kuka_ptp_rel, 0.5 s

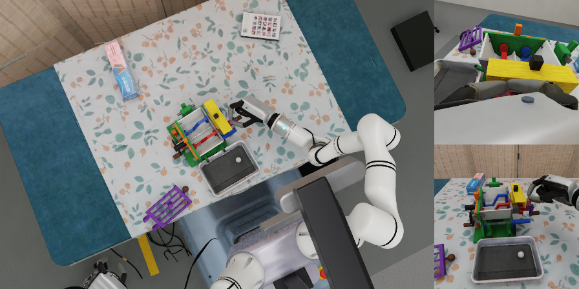R joints 46 -90 7 -86 -65 58 26, 425 -58 145, -6 94 -33, 98 11 13, 0, tips -11 84 125, -9 110 131, -17 87 81, -34 86 77, -53 91 74. L joints 12 -77 12 -91 76 110 2, 181 478 154, 58 -18 -79, 74 52 42, 35, tips -5 66 135, -4 124 142, 7 85 85, 25 87 81, 44 93 78. Camera 255 77 1385, 10 -5 -99, -44 -90 0

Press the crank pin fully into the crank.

R: PTP_REL {A1 -0.10, A2 -1.12, A3 -0.29, A4 1.74, A5 -0.64, A6 0.02, A7 0.84}
L: GRIP(38.9)
